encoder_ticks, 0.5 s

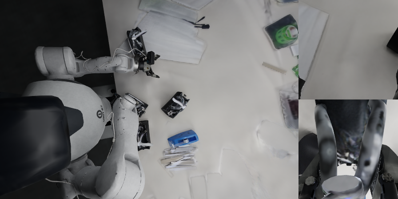R joints 47 -99 -41 -116 -5 -25 32, 230 14 184, 0 0 -100, 67 74 0, 57. L joints 103 -80 -89 -123 77 -3 -25, 453 231 221, 95 -17 -26, -16 -99 3, 120. Camera 341 14 1036, 1 3 -100, 99 -16 1
2585,917,1578,734,1991,1766,2410,57,3224,1142,1032,651,2925,2015,1759,120

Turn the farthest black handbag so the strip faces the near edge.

2585,916,1578,737,1991,1765,2410,5,3224,1142,1032,651,2925,2015,1759,120
